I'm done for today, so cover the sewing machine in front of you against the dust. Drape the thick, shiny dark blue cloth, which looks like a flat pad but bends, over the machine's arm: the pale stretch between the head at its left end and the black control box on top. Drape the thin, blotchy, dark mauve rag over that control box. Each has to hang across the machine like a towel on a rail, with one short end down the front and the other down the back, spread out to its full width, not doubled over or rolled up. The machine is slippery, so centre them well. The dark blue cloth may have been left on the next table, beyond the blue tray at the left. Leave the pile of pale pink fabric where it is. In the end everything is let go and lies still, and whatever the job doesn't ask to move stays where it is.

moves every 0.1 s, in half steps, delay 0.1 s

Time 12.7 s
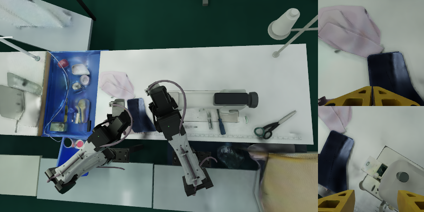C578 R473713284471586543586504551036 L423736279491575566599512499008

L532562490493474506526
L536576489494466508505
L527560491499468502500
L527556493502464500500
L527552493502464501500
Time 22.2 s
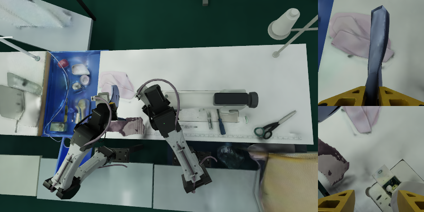C578 R461714282455583533565505576036 L409721284495577564600502506009

R460522488497468505500 L471404499519518487492
R455526485497468505500 L470406497519518487492
R448532482497464505500 L462404497517516485492
R439540480497460503500 L450392505521514484492
R456540482494470501500 L474408503522516490492
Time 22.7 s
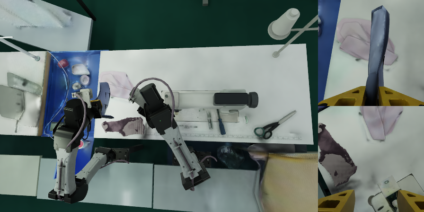C578 R454715282448581527552504585036 L398712286502577564600494504009

R449552478494470501500 L476416502520518491492
R438562476495468503500 L468414502518518489492
R424574470492464502500 L451402508519516487492
R446562474490472501500 L478414503523518492492
R452566473492474500500 L479416505523520494492
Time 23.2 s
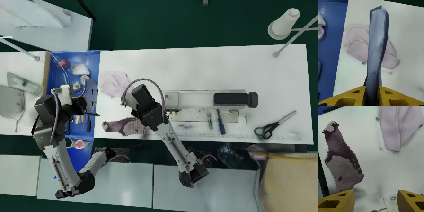C578 R442723279443580517535504594036 L384704289510576564599484504009

R450572474494472501500 L470416504523520492492
R440586468492468502500 L451408510523518492492
R457574470489474499500 L479422507524518496492
R462576471491476498500 L505434503526518504492
R457578470494474501500 L523442494524516506492
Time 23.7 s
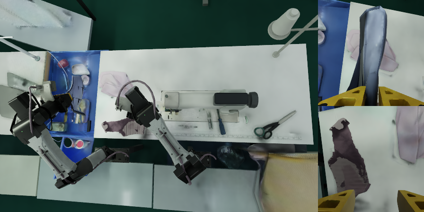C578 R433732278440579511522504597036 L374698291519575564597476500009

R450594465494470501500 L523444492522510507492
R453606462491470498500 L520446491520508505492
R457606461491470498500 L518448489518506506492
R463598462491472498500 L516458490514504507492
R475576465491476498500 L512472489509502504492
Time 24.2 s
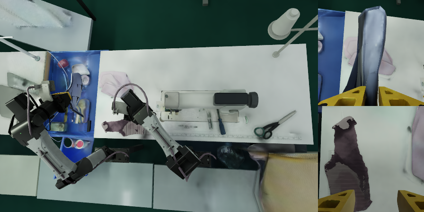C578 R424747276437578503508502600036 L376693291520571568597478494009

R481568468492480500500 L508484492
R482562470492482502500 L505494497
R483564467492482500500
R487562466491482498500
R490554468491484498500
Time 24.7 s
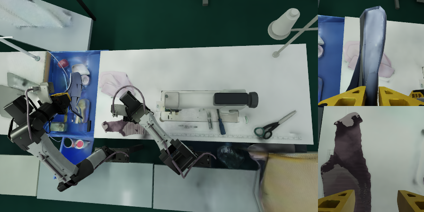C578 R420755274437577498500502600036 L377691290520569570597479493009

R492548469491486498500
R495546470491488498500
R495546470491488498500
R495546470491488498500
R495546470491488498500
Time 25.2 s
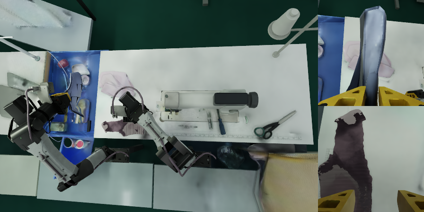C578 R418759274437577496497502600036 L377691290520569570597479493009

R498540469491488498500
R501536471491490498500
R501530473491490498500
R501530473491492498500
R501530473491492498500
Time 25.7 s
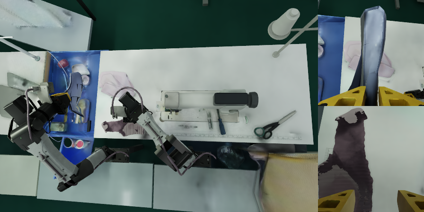C578 R417760273437577495495502600036 L377691290520569570598479493009

R501528473491492498500
R503524479493494498500
R501514487496496499500
R500506494
hold
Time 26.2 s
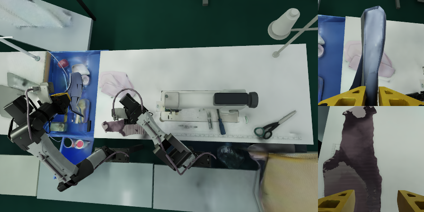C578 R418764270438578491492506600036 L377691290520569570598479493009

hold
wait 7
R480522501500498500500
R459542500
R458550498498496499500
R459552500
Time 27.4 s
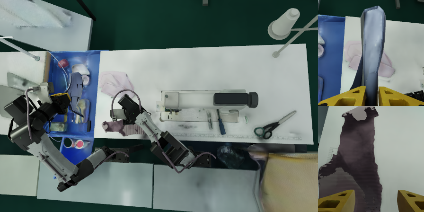C578 R413771269438578488488506599036 L377691290520569570598479493009

R455546509500500500500
R459536510
R464532511502502500500
R465520517505502503500
R466516519505502503500
